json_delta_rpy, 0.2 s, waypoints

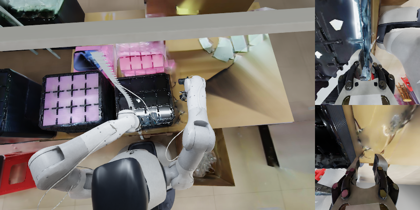R 449 -349 157, -3 4 -100, 5 -100 -4, 38. L 290 -39 235, 5 -17 -98, -100 -5 -5, 14. Camera 180 -138 1145, 24 -1 -97, -7 -100 0

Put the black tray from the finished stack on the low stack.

{"right": {"position": {"x": -0.1, "y": 0.0, "z": 0.1}, "rotation": {"roll": 0.0, "pitch": -0.1, "yaw": 0.0}, "grip": 0.31}, "left": {"position": {"x": -5.0, "y": 3.6, "z": -63.2}, "rotation": {"roll": 0.8, "pitch": 1.0, "yaw": 0.1}, "grip": 0.00}}
